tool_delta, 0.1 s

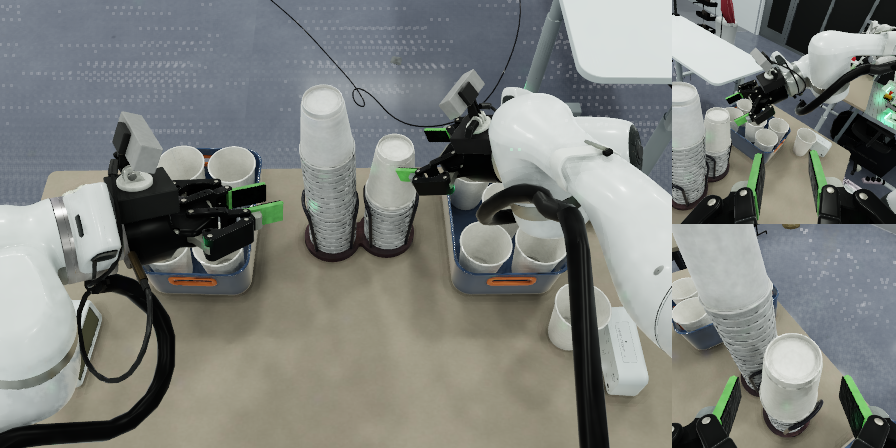R 108 797 655, -73 51 46, 53 1 85, 89. L -92 603 427, 87 26 42, 49 -33 -81, 44. Camera 1058, -1 83 55, 100 2 0

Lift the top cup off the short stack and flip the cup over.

R500503538499500500498 L500500500500500500501
